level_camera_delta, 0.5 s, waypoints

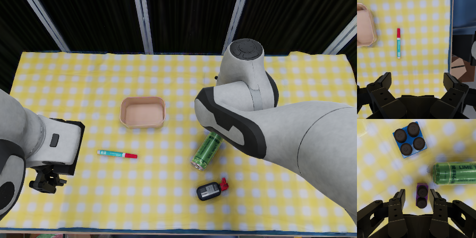R 153 745 326, 2 100 -1, -57 1 -82, 41. L -253 548 116, -2 100 1, -8 1 -100, 85. Camera 862, 0 93 37, 100 0 0

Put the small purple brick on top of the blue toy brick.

R461524511501512502544
